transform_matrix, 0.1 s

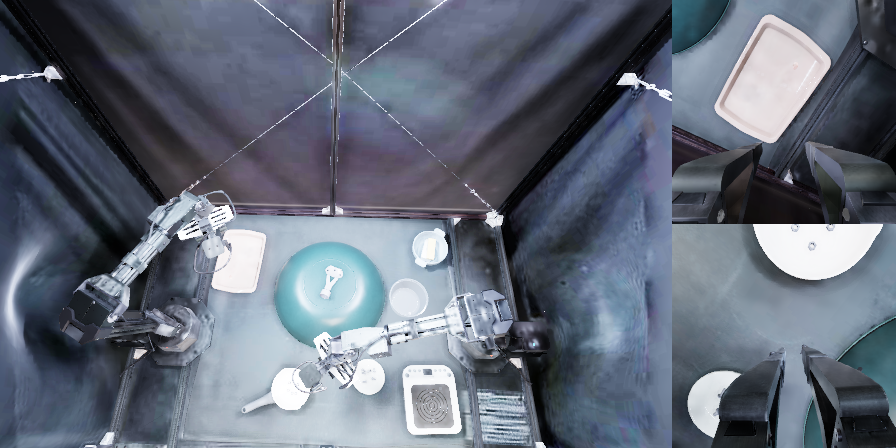R -108 4 81, -19 24 -95, 80 60 -1, 11. L 244 350 207, 2 0 -100, -48 88 -1, 36. Camera -213 4 1236, 44 -1 -90, 2 -100 2
right matrix: -0.571 0.799 -0.189 -0.108 0.762 0.602 0.239 0.004 0.304 -0.008 -0.953 0.081; gripper: 0.011
left matrix: -0.878 -0.478 0.021 0.244 -0.478 0.878 0.000 0.350 -0.018 -0.010 -1.000 0.207; gripper: 0.036

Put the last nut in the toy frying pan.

right matrix: -0.744 0.621 -0.246 -0.059 0.588 0.784 0.200 -0.050 0.317 0.004 -0.948 0.102; gripper: 0.010
